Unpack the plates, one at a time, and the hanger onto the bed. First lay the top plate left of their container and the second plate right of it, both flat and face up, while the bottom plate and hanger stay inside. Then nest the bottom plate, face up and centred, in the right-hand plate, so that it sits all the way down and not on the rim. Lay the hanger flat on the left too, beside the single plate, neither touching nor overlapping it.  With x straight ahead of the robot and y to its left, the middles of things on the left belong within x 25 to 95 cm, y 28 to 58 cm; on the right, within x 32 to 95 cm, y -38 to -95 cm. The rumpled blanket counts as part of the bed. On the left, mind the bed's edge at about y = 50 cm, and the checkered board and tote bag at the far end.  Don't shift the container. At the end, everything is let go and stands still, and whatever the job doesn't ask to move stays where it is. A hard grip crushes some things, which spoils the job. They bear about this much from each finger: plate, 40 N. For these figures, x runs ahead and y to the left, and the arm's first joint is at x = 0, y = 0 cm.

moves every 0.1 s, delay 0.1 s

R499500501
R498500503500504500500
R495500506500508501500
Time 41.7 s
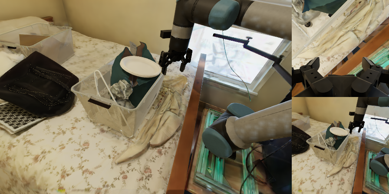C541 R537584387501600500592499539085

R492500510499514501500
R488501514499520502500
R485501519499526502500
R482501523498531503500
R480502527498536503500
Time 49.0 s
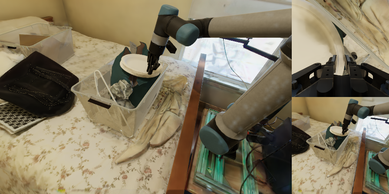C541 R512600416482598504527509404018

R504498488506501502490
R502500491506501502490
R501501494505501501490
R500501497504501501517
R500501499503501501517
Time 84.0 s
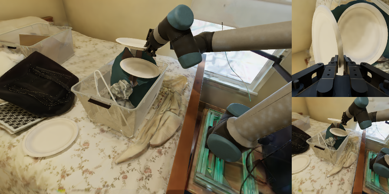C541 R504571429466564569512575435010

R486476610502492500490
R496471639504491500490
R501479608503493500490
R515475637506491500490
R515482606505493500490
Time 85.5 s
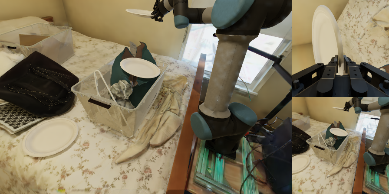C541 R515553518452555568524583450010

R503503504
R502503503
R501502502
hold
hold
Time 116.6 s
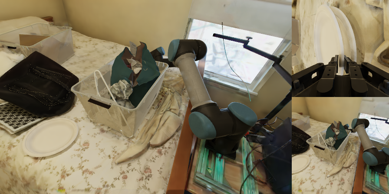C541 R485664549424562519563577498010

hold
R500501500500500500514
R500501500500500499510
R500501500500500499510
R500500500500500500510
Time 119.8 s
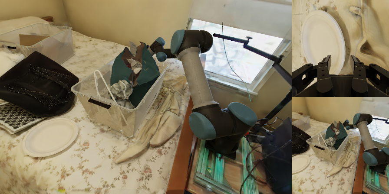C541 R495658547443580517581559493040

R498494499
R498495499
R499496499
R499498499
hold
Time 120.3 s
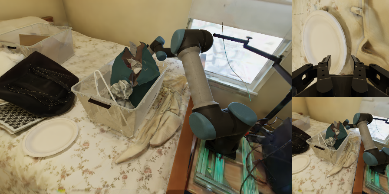C541 R494656547444581518581558494040

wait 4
R493491499
R473464491501499499500
R443422478502498497500
R410371456503496494500
R420383460503497495500
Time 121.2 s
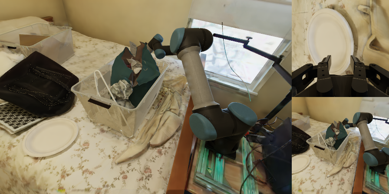C541 R488649544444581517582557495040

R440409467503498496500
R427381446504497496500
R445407456503498497500
R423359422505497496500
R440385434504497497500
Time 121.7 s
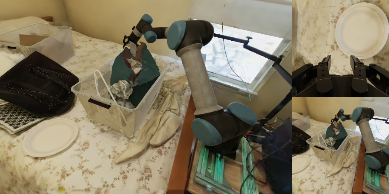C541 R466616531448583518585553499040

R456411448503498497500
R447377417504498497500
R460403433504498498500
R469421446503499498500
R464387413505498498500
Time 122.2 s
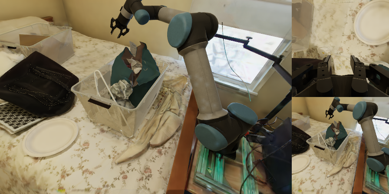C541 R450584510450585520586550503040

R473410430504498499500
R471374393505498498500
R479399414504498499500
R487424434503499499500
R491411418504499500500
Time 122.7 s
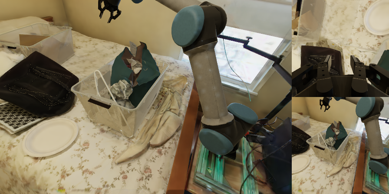C541 R441554486452585522587548507040

R495406410505499500500
R497421423504499500500
R500432433503499500500
R502455456
R502472474
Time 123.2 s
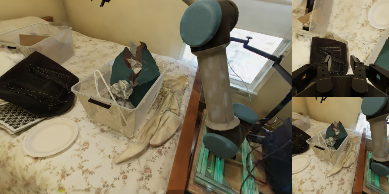C541 R439531464452584524587548510040

R502484486
R501490493
R501494497
R500495499
R500496499
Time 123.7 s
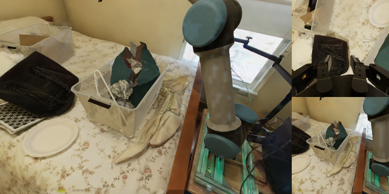C541 R439526459452584525587547510040

R500498500
hold
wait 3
R498508498501500498500
R494529490501500494500
R489559476503499487500
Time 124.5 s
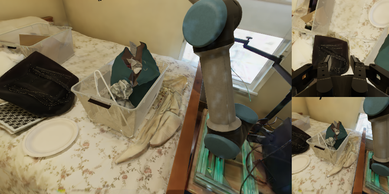C541 R439526458452584525588547510040

R485593459505497478500
R486624440508496470500
R490605448507496474500
R497619434510494470500
R501587449508495478500
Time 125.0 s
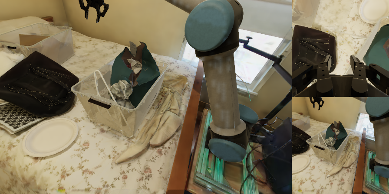C541 R435552447470591529595527514040

R509603435512493473500
R519614422516490469500
R519593435513492474500
R528599426517489471500
R537594424519488471500
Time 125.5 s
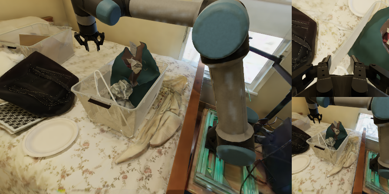C541 R437583427494592539597496523040

R531573440515490477500
R536568440516489477500
R535557447515490480500
R530545457513491484500
R522531470509493489500
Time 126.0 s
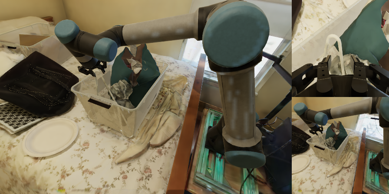C541 R447605408511583554590468530040

R514518482506496493500
R508510490503498497500
R505505495
R503503497
R502502499
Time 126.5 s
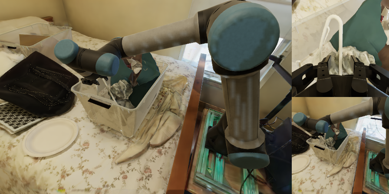C541 R451611402515579560586460532040

hold
hold
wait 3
R500504504
R501509507
R502514511
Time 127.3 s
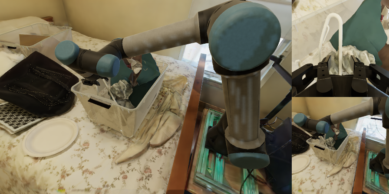C541 R451611402515579560586460532040

R503518514
R504521515
R503518513
R503519512
R503518512
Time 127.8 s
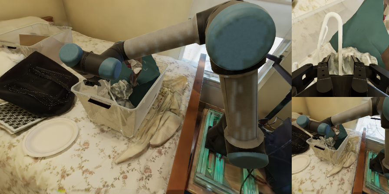C541 R452615405514579560586460532040

R503519512
R503519512
R503518511
R503517511
R503515509
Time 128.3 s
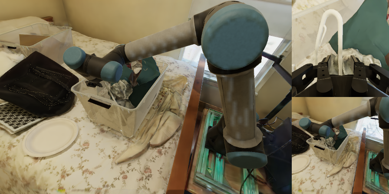C541 R453619408514579560586460532040

R502512507
R502510505
R501508504500500499460
R501507503500500499460
R501506503499500499460
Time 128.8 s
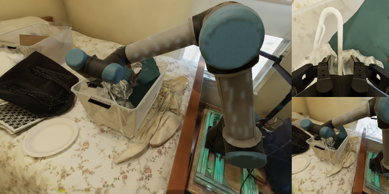C541 R453621410514579560586460532040

R501506502
R501504502499500499470
R500503501500500499484
R500501500500500499493
R500501499500500499493
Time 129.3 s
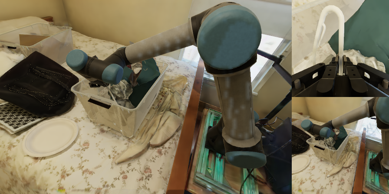C541 R453622411515579560586459532007

R500500499500500500493
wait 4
R500496499
R500492499
R501486500
R501480501
R501476501
R500478502
R499482502
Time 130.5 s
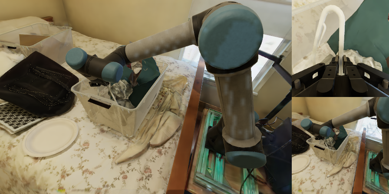C541 R454620411516579560585459532007

R499486501
R499488501
R499490501
R499493501
R499496500
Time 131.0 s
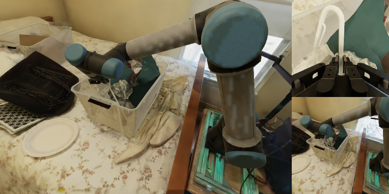C541 R454617411515579560585459532007

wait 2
R500502500
R500502500
R500502500
R500502500
R500502500
R500502500
R500502500
R500503500
R499494501
R498471505
R497436511
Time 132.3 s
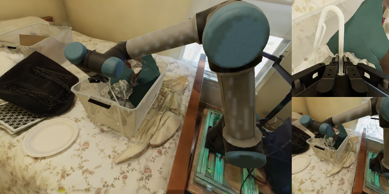C541 R453615411515579560586460532007

R499397516
R506363519
R507384515
R517372513
R526370509
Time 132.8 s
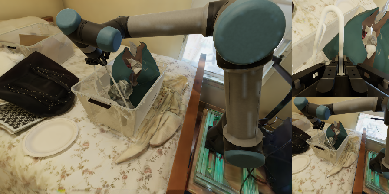C541 R453588415515579560585459532007

R523397506
R527401504
R524422502
R519444500
R513463500
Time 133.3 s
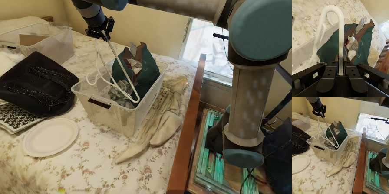C541 R459558417515579560585459532007

R509478499
R505486500
R504491500
R503493500
R502494500
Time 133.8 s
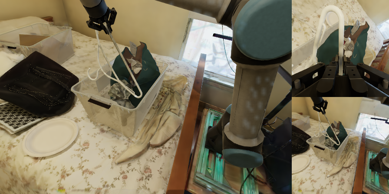C541 R462552417515579560585459532007

R501496500
R501498500
hold
hold
hold
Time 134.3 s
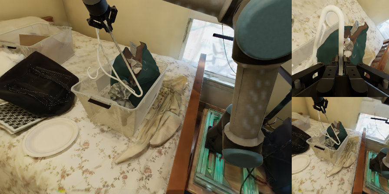C541 R462550417515579560586459532007

R499502500
R499502500
R499502500
R499502500
R499502500
R499502500
R498502497500498499493
R494500489499494497493
R487499477499488495493
R480496462498480492493
R472493446498472490493
R466490431498464488493
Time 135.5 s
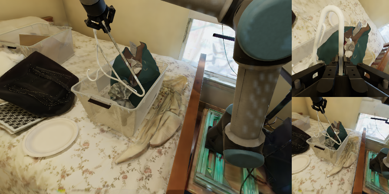C541 R460550413512579560581457540007

R463487417499457485493
R461485405499452483493
R463483395501448482493
R465482388502445481493
R469482383503444481493
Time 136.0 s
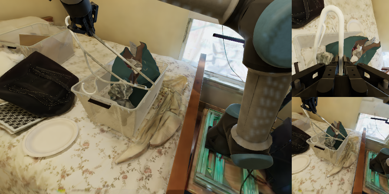C541 R449547388498579562548447570007

R474481382504444481493
R480481384505446482493
R485481390506449484493
R490483399507454486493
R494485411507460488493
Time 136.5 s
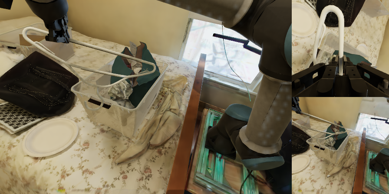C541 R442542355479579558493440580007

R497487427506467491493
R499490446505476493493
R500492465503484496493
R500494479502491498493
R500496488501495499493
